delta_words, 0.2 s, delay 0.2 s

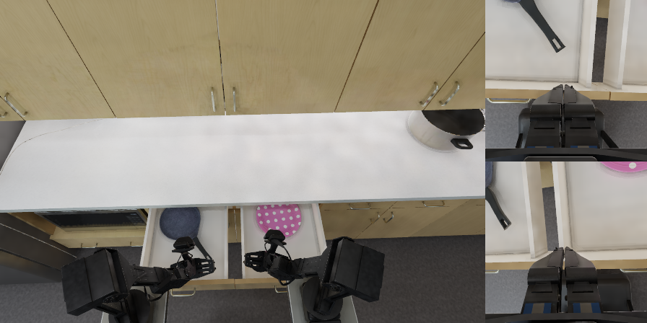R 55 1056 247, -20 89 42, 97 23 -3, 0. L -167 1068 224, 11 91 40, 99 -15 8, 0. Camera 1179, -1 84 54, 100 1 0

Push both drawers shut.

R right 5 down 37 near 43 tipnear 6 ccw 3 tipright 8 L right 2 down 37 near 39 tipnear 7 cw 2 tipleft 7
